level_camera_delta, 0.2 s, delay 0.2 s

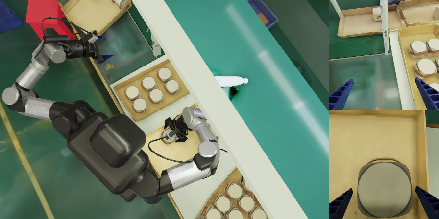R 35 1318 79, -45 81 -38, -64 0 77, 102. L -302 1066 533, 74 57 37, 43 2 -90, 103. Camera 1404, 0 98 18, 100 0 0

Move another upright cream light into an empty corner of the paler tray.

R495512495500500500501
